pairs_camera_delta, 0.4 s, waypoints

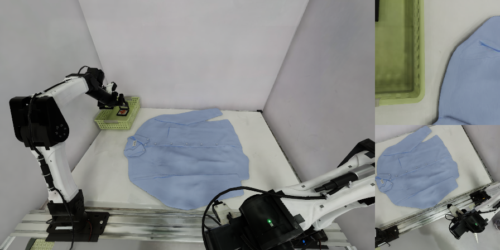R 117 349 418, -7 74 66, -95 16 -28, 55. L -375 -103 812, 21 28 94, 97 -14 -18, 83. Camera 652, 2 -75 -66

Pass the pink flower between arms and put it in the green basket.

R: position x=-29 y=-86 z=-9 rotation rx=+10.2 ry=-8.6 rz=+6.9 grip=-5 | L: position x=+50 y=+26 z=-44 rotation rx=-7.5 ry=+11.1 rz=-8.4 grip=+1
